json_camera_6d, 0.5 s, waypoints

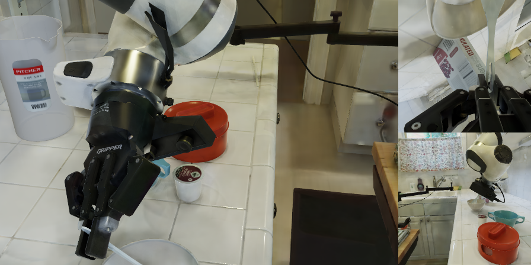R -107 114 447, -13 87 -48, 78 -21 -59, 12. Camera 477, 0 -84 -55
{"arm": {"position": [-0.107, 0.114, 0.447], "rotation": [0.616, 0.450, 0.647, 0.777, -0.211, -0.593], "gripper": 0.012}}

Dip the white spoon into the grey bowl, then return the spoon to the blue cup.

{"arm": {"position": [-0.118, 0.119, 0.451], "rotation": [0.603, 0.481, 0.636, 0.782, -0.198, -0.592], "gripper": 0.000}}
